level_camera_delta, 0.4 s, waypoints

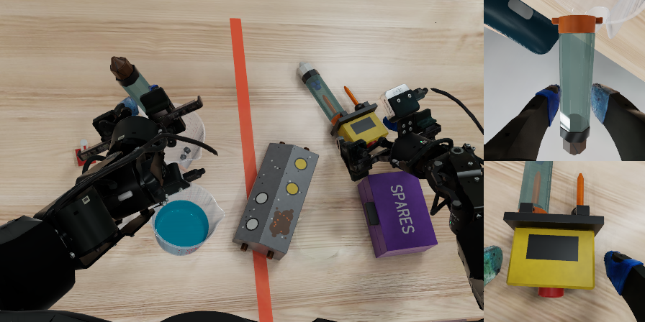R 355 835 426, -33 71 62, 88 0 48, 89. L 0 707 384, 4 55 84, -82 49 -29, 27. Camera 865, 17 91 39, 98 -18 0

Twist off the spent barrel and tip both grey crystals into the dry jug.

R499501499499500500501 L513498495509504516473
